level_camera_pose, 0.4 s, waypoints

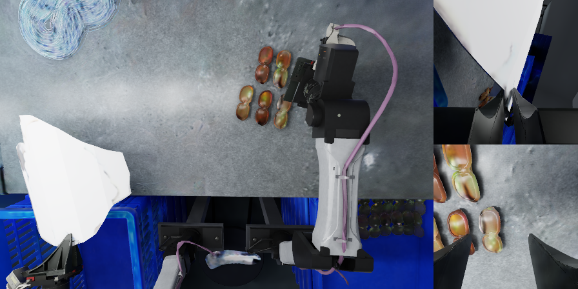R 180 650 28, 10 93 34, 97 -1 -24, 66. L -405 525 -334, -17 36 92, -9 -93 35, 8. Camera 761, -7 98 -17, 100 7 0
R545662257510593534597499476066 L399631167483536592491407535008

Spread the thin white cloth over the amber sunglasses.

R555653243512592536595500469066 L414629177498528596497404528000
